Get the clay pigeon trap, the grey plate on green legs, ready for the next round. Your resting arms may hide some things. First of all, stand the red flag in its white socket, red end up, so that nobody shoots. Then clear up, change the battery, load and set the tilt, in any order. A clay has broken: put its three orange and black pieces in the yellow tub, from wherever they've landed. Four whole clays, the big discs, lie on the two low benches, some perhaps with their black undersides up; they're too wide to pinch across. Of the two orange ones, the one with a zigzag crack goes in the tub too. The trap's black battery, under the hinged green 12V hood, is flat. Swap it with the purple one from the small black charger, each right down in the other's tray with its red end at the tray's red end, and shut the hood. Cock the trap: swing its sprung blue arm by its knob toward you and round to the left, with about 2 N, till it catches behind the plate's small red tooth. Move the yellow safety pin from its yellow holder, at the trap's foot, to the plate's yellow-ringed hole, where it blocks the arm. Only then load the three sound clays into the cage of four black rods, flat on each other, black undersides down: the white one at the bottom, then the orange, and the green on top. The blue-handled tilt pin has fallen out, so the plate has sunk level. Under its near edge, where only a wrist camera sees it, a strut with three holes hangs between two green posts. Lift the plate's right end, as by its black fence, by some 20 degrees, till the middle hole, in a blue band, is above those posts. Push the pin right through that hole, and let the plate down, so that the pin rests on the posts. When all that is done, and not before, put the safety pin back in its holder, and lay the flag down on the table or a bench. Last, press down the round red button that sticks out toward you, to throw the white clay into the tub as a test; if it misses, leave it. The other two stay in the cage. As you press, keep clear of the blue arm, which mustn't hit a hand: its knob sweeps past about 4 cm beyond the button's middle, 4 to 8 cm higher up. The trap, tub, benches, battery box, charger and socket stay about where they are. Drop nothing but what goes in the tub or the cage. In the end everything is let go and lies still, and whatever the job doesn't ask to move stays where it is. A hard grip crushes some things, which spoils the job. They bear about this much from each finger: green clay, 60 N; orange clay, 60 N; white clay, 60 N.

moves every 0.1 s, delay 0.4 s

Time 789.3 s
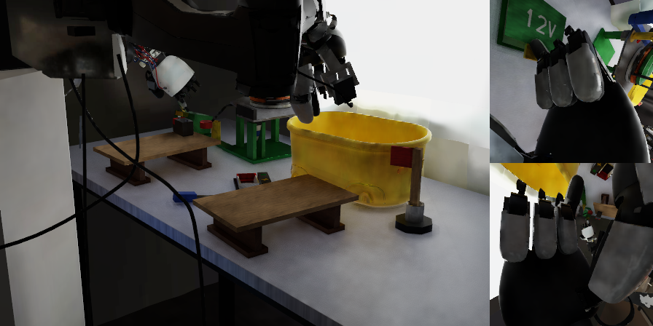C518 R524557499468594513462501407040 L444585657477589540584539462062

L495507494
L496507494
L497505496
L498503497
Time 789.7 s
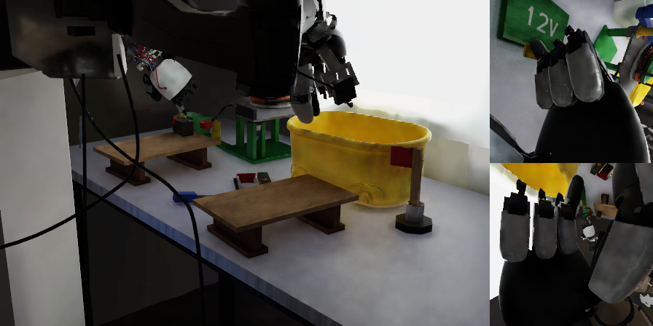C518 R524557499468594513462501407040 L443587656477589540584539462062

L499502498
L499502498
L499501498
L499501498
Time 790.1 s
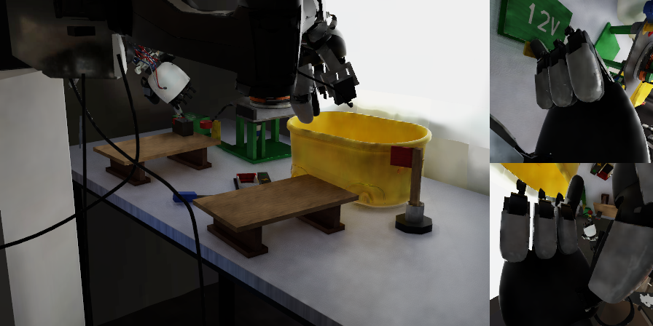C518 R524557499468594513462501407040 L442588654477589540584539462062

L499501499
L499501499
hold
hold
L500483498500501499512
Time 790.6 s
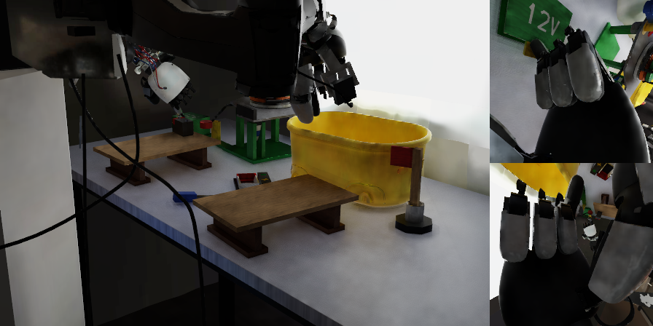C518 R524557499468594513462501407040 L442588654477589540584539462062

L501466496500501499512
L511465487500506496510
L523469482501511492507
L523480480500511491506
L521488475498511492505
L522489473498511492505
L521489475499510492505
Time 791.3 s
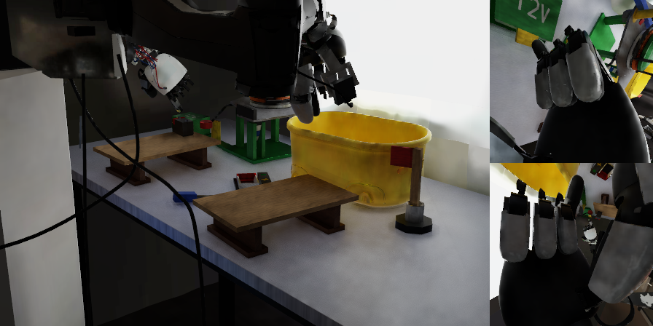C518 R524557499468594513462501407040 L444580649484590540582535455069

L521487476499511491500
L521488473499512491500
L518490476499511492500
L517490475499511492500
